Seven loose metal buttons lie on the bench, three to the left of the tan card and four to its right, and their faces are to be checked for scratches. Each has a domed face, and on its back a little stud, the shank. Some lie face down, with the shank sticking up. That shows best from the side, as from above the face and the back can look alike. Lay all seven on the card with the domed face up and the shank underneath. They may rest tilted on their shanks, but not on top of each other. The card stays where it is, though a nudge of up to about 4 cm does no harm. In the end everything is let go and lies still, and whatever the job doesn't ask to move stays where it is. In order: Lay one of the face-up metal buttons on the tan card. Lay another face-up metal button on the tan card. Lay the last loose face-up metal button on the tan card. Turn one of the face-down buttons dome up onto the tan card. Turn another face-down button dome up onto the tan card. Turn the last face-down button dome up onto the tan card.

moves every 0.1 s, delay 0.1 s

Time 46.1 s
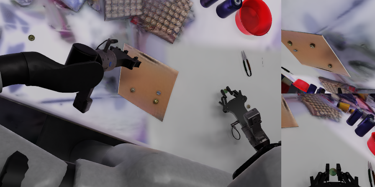C570 R651704285467540585574455550015e668617178 L560697306566570528429545554031e444626267

R486490508507489486500 L473498504488489492500
R485492507506489486500 L473499504487489493500
R485491508506489486500 L473500505487489494500
R486492507506489486500 L472500505488489493500
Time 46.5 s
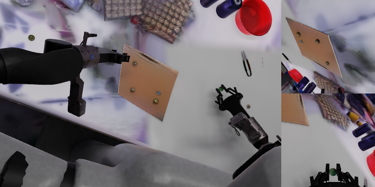C570 R645703286462542582553437557015e668617179 L551696307570567525429562533031e437618263

R485492507506489486500 L472501505488489493500
R485493507506488486500 L472503504488489494500
R485492508506488486500 L473502505488489493500
R486493508506489486500 L473503504487489493500
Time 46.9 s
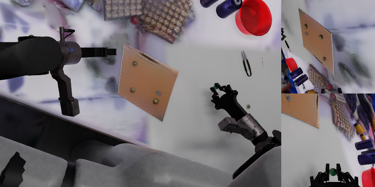C570 R638703287458545578528424559015e668616180 L541695308574563524434574509031e433611261

R484493508506489487500 L472504504487489494500
R484494507506489486500 L472503504488489493500
R484494507506488486500 L472503504488489493500
R483494507505488487500 L472505503487489494500
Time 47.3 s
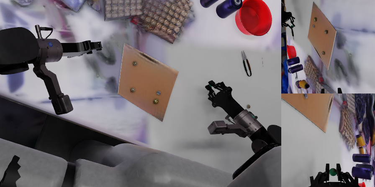C570 R633703288456550575502417556015e669616181 L532696309577559525443581485031e431605259

R484495507505489486500 L473505503487489493500
R483495507506488486500e498505501 L473505503487489493500
R482495506506488487500e498506501 L473505503487489493500
R483496507506489487500 L473505503488489493500
